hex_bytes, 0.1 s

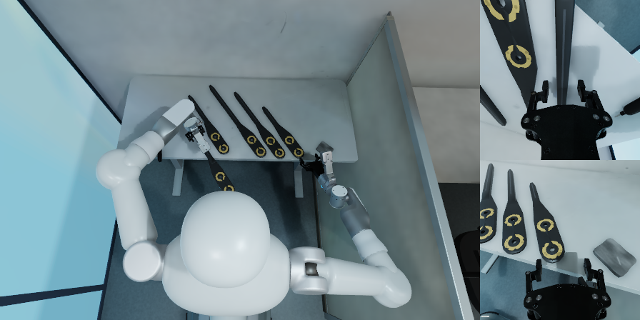R 351 1154 479, -25 46 85, 96 0 28, 70. L -185 1145 587, 5 99 13, -83 11 -54, 47. Camera 1202, 2 93 38, 100 -2 0

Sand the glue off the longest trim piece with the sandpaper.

7CD93F7A97CD8048140117FF7FB7FA80880780057C
